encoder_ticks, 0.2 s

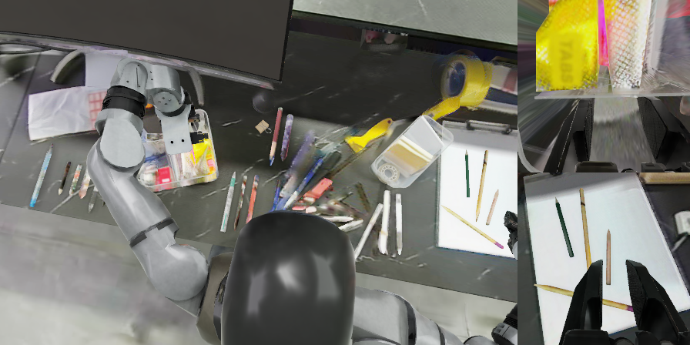R joints 21 -70 -39 14 58 47 24, 217 -456 83, 68 -18 -71, -24 -97 1, 19. L joints -99 63 -112 48 2 -75 -55, 276 241 62, -9 -2 -100, -36 93 1, 38. Camera 64 39 748, 22 4 -98, 18 -98 0
2287,1250,1605,2208,2705,2581,2321,19,922,2762,779,2599,2072,1197,1419,38

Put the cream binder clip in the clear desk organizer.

2287,1250,1605,2208,2705,2581,2321,20,838,2781,707,2604,1895,1154,1279,38
